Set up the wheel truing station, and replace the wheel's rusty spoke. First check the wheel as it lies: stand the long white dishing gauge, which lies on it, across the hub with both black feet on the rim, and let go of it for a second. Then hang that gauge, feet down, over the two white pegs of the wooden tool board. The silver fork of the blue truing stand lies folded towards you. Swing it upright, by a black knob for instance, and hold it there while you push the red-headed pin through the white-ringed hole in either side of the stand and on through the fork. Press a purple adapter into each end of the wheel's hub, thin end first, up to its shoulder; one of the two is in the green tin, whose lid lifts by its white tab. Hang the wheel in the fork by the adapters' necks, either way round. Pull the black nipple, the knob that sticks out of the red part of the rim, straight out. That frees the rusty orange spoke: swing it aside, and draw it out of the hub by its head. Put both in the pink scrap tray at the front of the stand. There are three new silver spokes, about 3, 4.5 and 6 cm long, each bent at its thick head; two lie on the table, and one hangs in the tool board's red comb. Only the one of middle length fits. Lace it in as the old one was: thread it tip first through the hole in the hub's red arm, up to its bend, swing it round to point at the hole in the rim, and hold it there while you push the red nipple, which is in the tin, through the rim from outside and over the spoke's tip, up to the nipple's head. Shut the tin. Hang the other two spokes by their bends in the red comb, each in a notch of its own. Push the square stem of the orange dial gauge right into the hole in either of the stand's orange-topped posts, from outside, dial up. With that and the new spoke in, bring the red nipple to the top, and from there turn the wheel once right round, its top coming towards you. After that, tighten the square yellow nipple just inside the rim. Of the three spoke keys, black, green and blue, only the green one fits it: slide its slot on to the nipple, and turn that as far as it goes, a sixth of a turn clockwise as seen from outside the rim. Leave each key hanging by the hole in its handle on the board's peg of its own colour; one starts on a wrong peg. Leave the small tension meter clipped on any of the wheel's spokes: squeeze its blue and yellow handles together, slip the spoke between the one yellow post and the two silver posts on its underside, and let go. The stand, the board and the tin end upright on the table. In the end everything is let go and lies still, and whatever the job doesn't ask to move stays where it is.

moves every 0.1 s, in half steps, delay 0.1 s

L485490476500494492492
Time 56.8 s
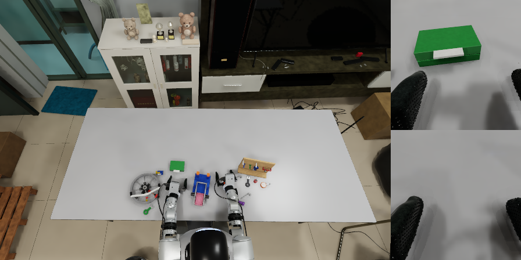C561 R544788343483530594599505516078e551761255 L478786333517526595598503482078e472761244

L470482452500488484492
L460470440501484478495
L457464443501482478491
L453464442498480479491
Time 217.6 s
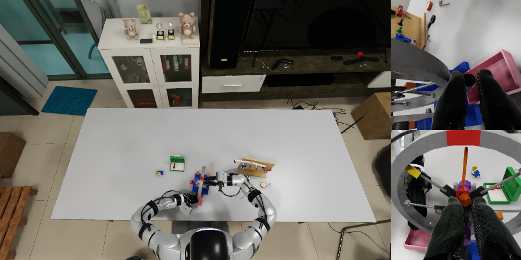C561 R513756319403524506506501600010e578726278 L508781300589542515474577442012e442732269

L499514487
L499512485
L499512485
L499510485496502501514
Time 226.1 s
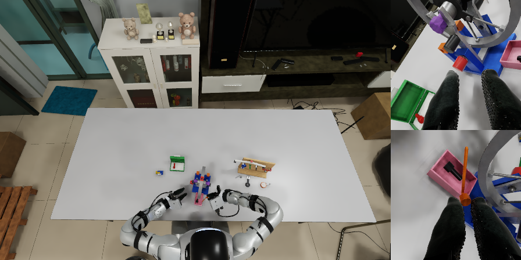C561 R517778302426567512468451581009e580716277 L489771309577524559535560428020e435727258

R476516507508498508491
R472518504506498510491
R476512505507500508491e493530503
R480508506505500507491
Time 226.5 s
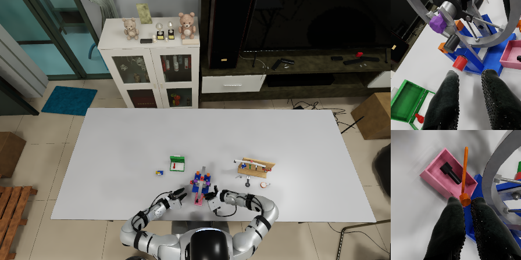C561 R514782304424564514468445577009e577720279 L489771309577524559535560428020e435727258

R482504506505500507491
R482504506505498505491
R483504502505500507491
R482504500503500507491
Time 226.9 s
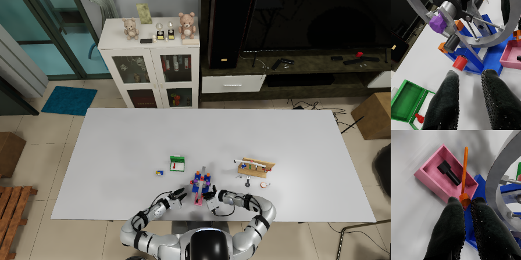C561 R512784305423562515468442575010e576724280 L489771309577524559535560428020e435727258

R486502499501500506491
R488498497
R493494496
R491494494
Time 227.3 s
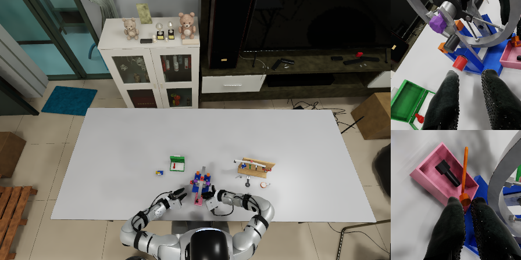C561 R511786306423561516468441574009e575725280 L489771309577524559535560428020e435727258

R491494494
R493494496499500506514
R493494494499500504509
R495496497499500504506
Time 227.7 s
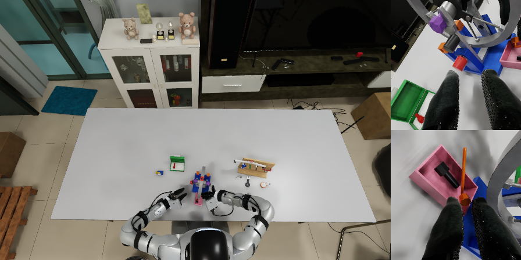C561 R510785306422560516469440574015e575725280 L489771309577524559535560428020e435727258

hold
hold
hold
hold
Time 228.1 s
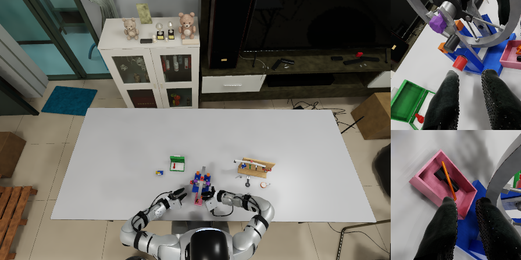C561 R510785305421560516470440574018e576725280 L489771309577524559535560428020e435727258

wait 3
R522482495
R545466492
R565464492508500492500
R571474493514500485500
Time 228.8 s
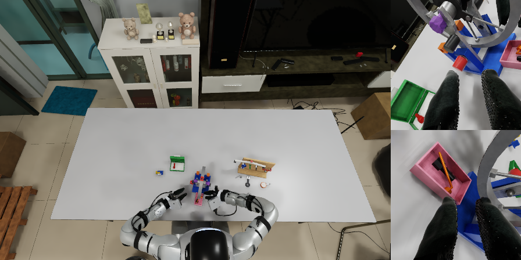C561 R515781306422560519471439574018e579722277 L489771309577524559535560428020e435727258

R567484494515500481500
R569488501517500477500
R575488504520500476500
R569492505519502478500
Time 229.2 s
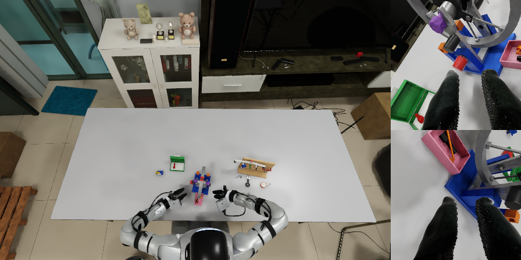C561 R528777307428565526465435568018e585715271 L489771309577524559535560428020e435727258

R570492505522502474500
R572492508525502473500
R558494507519502478500
R552496505520502476500
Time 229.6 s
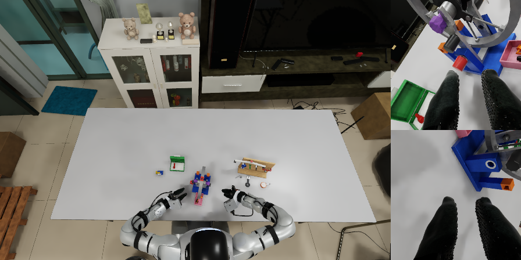C561 R540774308439570536457432559018e588710264 L489771309577524559535560428020e435727258

R561494510525504473500
R575492515530506466500
R573492514531504464500
R571494514531504464500
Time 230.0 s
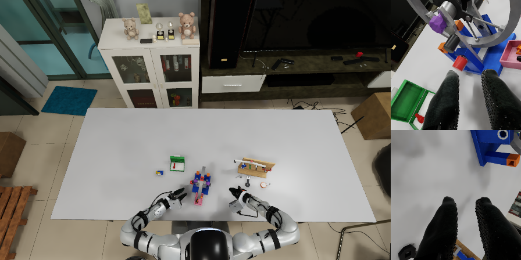C561 R550773311451573548447431550018e589707259 L489771309577524559535560428020e435727258

R568494515531504464500
R564496514531504464500
R562496514531504464500
R562496514533502464500
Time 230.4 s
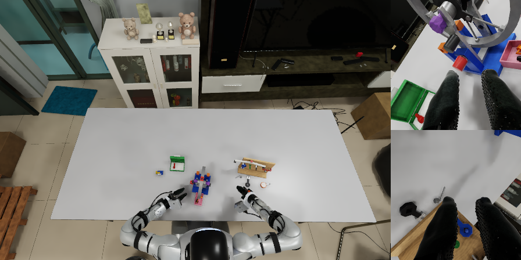C561 R561771313467571562434435538018e590705255 L489771309577524559535560428020e435727258

R562494514533502464500
R561494513533502464500
R560492515535504463500
R556492517535502463500
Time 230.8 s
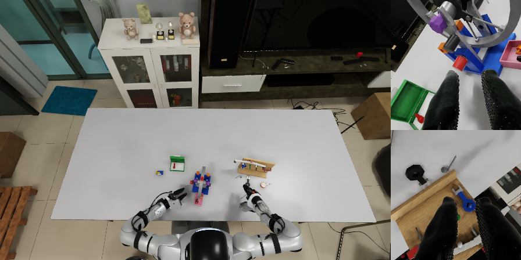C561 R570770316481563575422444527018e590706254 L489771309577524559535560428020e435727258

R556490517537502463500
R556490517535502463500
R556490517535504463500
R556490517535504463500
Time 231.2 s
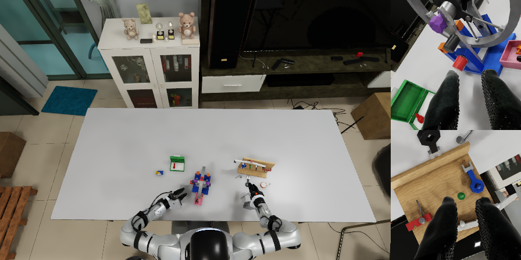C561 R578770319492549587412455517018e590711257 L489771309577524559535560428020e435727258

R556492515533504462500e499546506
R560488515533506460500e497548505
R555486520533508460500
R549480527533508462500
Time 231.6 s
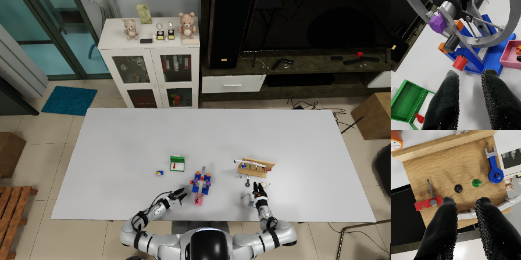C561 R586770322502534594405471513018e590719259 L489771309577524559535560428020e435727258

R551488520526510465500
R546492514521510470500
R536494512514510474500
R535494510511512478500
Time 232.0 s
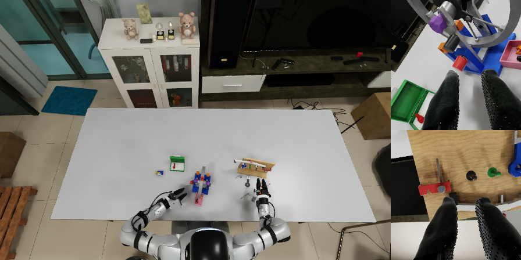C561 R592769326510518598402485513018e588727262 L489771309577524559535560428020e435727258

R529498507506510481500
R525502506506508483500
R526502504504508482500
R525504506503508484500
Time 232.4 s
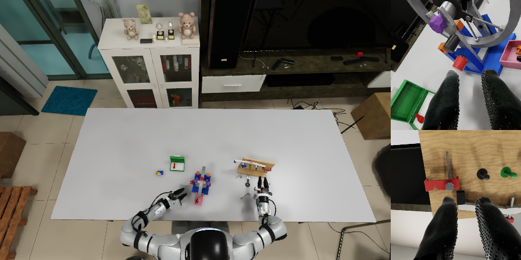C561 R594769329516512598402493517018e586730263 L489771309577524559535560428020e435727258

R526500504503508486500
R521500498502506490500
R515498495500504492500
R513498495499504494500
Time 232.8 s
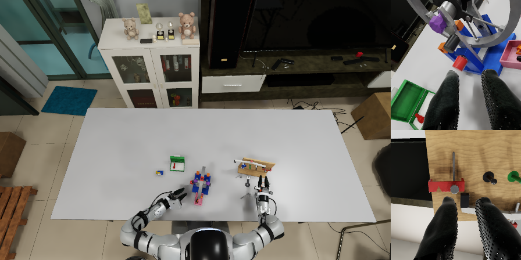C561 R596770330518510598402497519018e585733264 L489771309577524559535560428020e435727258

R512498494
R510498494
R507496495
R507498497
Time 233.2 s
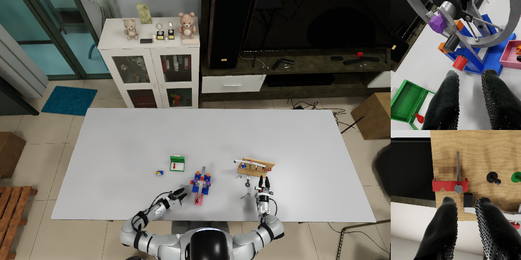C561 R597770329520509598402499520018e585733264 L489771309577524559535560428020e435727258

hold
hold
hold
hold
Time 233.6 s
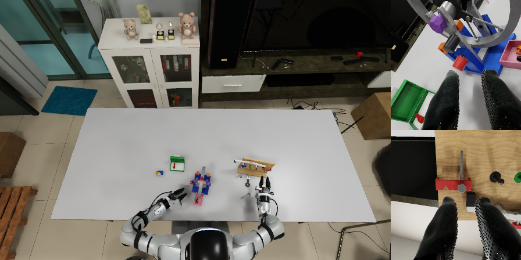C561 R598770329521509597402500521018e585733264 L489771309577524559535560428020e435727258

R503502513
R505504524498500500500
R508504530
R506504520
R504504517498502502500
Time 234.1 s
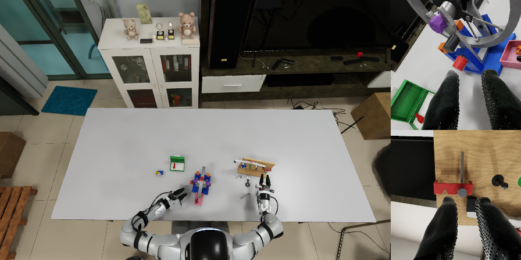C561 R599770332520510597402501520018e584733265 L489771309577524559535560428020e435727258

R504502517
R504504519
R503504513
R505500513
